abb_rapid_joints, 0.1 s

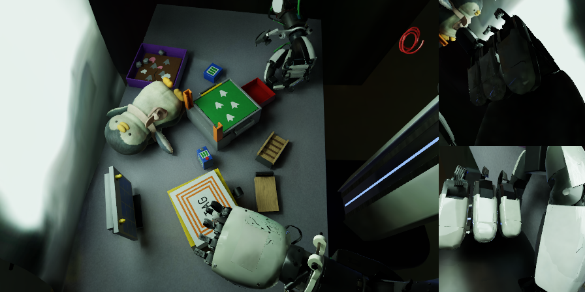R joints -73 -65 78 -69 78 -127, 317 -164 31, 46 39 -79, 64 -77 -1, 17, tips 42 94 67, 45 51 72, 24 75 5, 38 73 -10, 51 70 -25. L joints 73 -32 57 -11 -62 35, 437 282 188, 8 -74 -67, 93 -19 31, 36, tips 34 -100 76, 37 -38 78, 22 -73 12, 37 -72 -1, 51 -71 -14. Camera 461 380 678, 1 -46 -89, -100 -2 0
T_ROB_R: MoveAbsJ [-72.5,-65.4,78.0,-68.8,77.5,-127.2], vmax, fine, tool0;
T_ROB_R: g_MoveTo 17.0;
T_ROB_R: Set_thumb [41.5,94.0,67.0];
T_ROB_R: Set_index [45.1,51.3,71.7];
T_ROB_R: Set_middle [24.2,75.0,4.9];
T_ROB_R: Set_ring [38.0,72.6,-9.8];
T_ROB_R: Set_little [50.8,69.5,-25.2];
T_ROB_L: MoveAbsJ [73.4,-31.6,57.5,-11.0,-61.8,35.0], vmax, fine, tool0;
T_ROB_L: g_MoveTo 35.6;
T_ROB_L: Set_thumb [34.4,-99.6,75.6];
T_ROB_L: Set_index [36.7,-38.4,78.2];
T_ROB_L: Set_middle [22.0,-72.9,12.2];
T_ROB_L: Set_ring [37.0,-72.0,-0.6];
T_ROB_L: Set_little [51.4,-70.6,-13.7];

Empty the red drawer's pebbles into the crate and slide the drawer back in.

T_ROB_R: MoveAbsJ [-71.2,-66.1,78.8,-68.8,77.4,-126.4], vmax, fine, tool0;
T_ROB_R: g_MoveTo 0.0;
T_ROB_R: Set_thumb [41.6,94.0,67.0];
T_ROB_R: Set_index [45.1,51.2,71.7];
T_ROB_L: g_MoveTo 40.4;
T_ROB_L: Set_thumb [34.4,-98.9,75.4];
T_ROB_L: Set_index [36.7,-38.7,78.1];
